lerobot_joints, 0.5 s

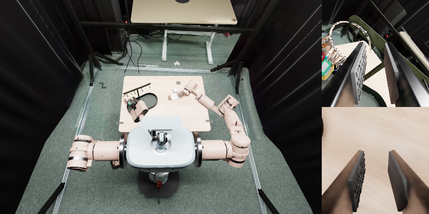R joints -35 79 32 -78 35 79 32, 568 -132 115, 45 16 -88, 35 -94 1, 24. L joints -86 -104 159 -87 88 93 -125, 486 203 207, 90 39 -19, 41 -61 68, 18. Camera -191 16 1357, 47 -2 -88, -2 -100 2
{"right_j1.pos": -35.2, "right_j2.pos": 79.1, "right_j3.pos": 32.1, "right_j4.pos": -78.5, "right_j5.pos": 35.0, "right_j6.pos": 78.8, "right_j7.pos": 32.4, "right_grip.pos": 29, "left_j1.pos": -86.5, "left_j2.pos": -103.9, "left_j3.pos": 159.0, "left_j4.pos": -87.2, "left_j5.pos": 87.8, "left_j6.pos": 92.9, "left_j7.pos": -125.5, "left_grip.pos": 22}

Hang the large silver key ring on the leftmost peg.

{"done": true}
